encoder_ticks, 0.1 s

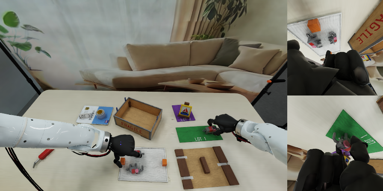R joints -51 -26 18 -62 -37 -24 -18, 485 -407 38, -3 41 -91, -100 -4 1, 41, tips -13 -127 196, -11 -176 194, -20 -127 109, -5 -129 101, 11 -125 93. L joints 4 -48 47 -98 48 -8 27, 324 66 66, -26 -16 -95, 50 -87 0, 73, tips -49 89 193, -44 174 193, -33 122 110, -15 126 104, -3 128 97. Camera 82 -11 704, 72 1 -70, 0 -100 -1
1469,1755,2252,1341,1631,1776,1847,41,-13,-127,196,-11,-176,194,-20,-127,109,-5,-129,101,11,-125,93,2092,1498,2585,937,2592,1953,2356,73,-49,89,193,-44,174,193,-33,122,110,-15,126,104,-3,128,97

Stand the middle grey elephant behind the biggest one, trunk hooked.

1469,1755,2252,1340,1631,1776,1846,45,-12,-128,196,-10,-176,193,-20,-127,109,-5,-129,101,11,-125,92,2108,1487,2587,951,2595,1966,2362,76,-49,89,193,-44,174,193,-33,122,110,-15,126,104,-3,128,97
